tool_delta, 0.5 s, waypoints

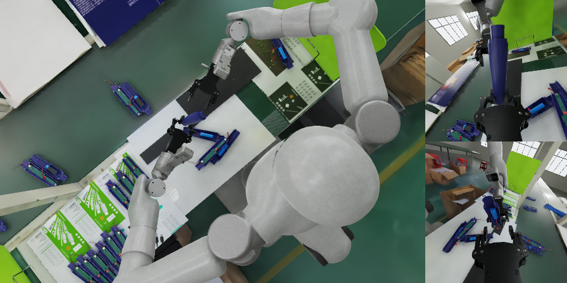R -44 1047 206, -47 29 -84, -87 -29 39, 56. L -94 1110 145, 40 24 89, 79 40 -46, 30. Camera 1274, 0 100 7, 100 0 0

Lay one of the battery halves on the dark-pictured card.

R504498512493508507505 L496499499503508479470
